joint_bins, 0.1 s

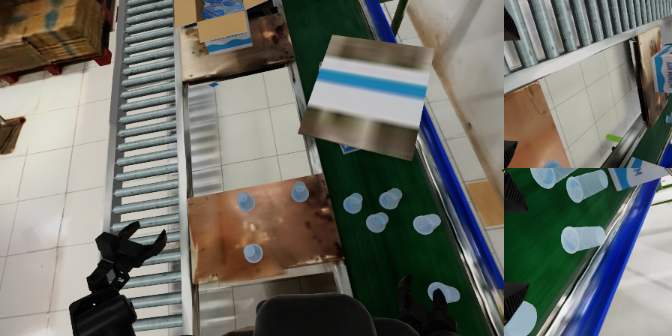R joints 74 -26 12 -128 -26 -28 -47, 119 -353 69, 71 -49 -50, -60 -80 -7, 72. L joints 27 27 46 -132 15 52 -54, 368 443 185, 76 -31 -56, -37 -93 1, 94. Camera 160 -2 1032, 38 12 -92, -9 -98 -16

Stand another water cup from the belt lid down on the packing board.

135 128 128 128 127 121 120 195 128 128 128 128 128 128 128 255
